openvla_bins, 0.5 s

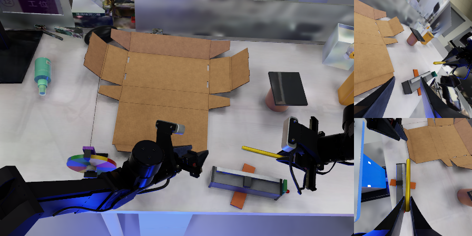R 247 92 791, -67 23 71, 25 -83 50, 10. L 47 81 814, 74 -27 61, 66 15 -74, 53. Camera 857, 7 -51 -86

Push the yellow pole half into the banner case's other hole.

133 130 128 128 128 128 0 128 129 129 132 125 138 155
